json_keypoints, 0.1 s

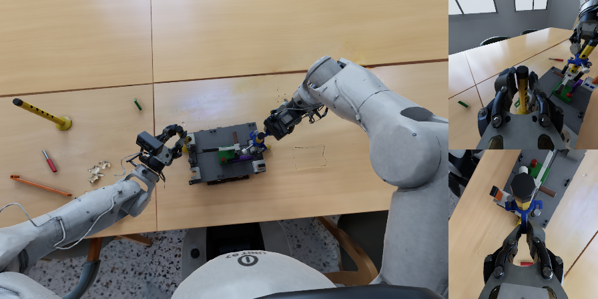R 439 -139 161, -32 53 -78, 85 53 1, 10. L 456 152 206, 78 -63 -4, -63 -78 -2, 23. Camera 238 32 909, 20 -2 -98, -9 -100 0
{"right": {"points": [478.4, -202.7, 254.3, 426.6, -146.4, 160.6, 452.3, -130.6, 160.7]}, "left": {"points": [363.2, 227.4, 211.1, 442.6, 135.0, 205.5, 469.9, 168.6, 206.2]}}

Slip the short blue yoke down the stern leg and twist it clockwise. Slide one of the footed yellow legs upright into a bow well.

{"right": {"points": [471.6, -207.3, 254.5, 428.5, -145.6, 160.5, 446.1, -136.2, 160.7]}, "left": {"points": [363.2, 227.3, 211.0, 450.0, 144.0, 205.7, 462.6, 159.6, 206.0]}}
